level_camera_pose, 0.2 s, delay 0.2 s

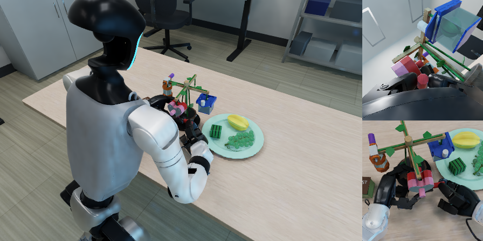R 28 595 628, -28 -50 82, 42 71 57, 12, tips -32 76 131, -33 94 124, -59 42 53. L -17 573 657, 85 -3 -53, 53 5 85, 38, tips 26 61 119, 27 107 122, 54 44 49. Camera 694, 0 68 73, 100 0 0
R507649407472450582542571557012t500500500i500500500m500500500 L496643414585497447553505585038t500500500i500500500m500500500

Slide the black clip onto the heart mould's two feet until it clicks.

R506649408472450582542571557000i500501500 L496643414585497448553505585000t500499500i500501500
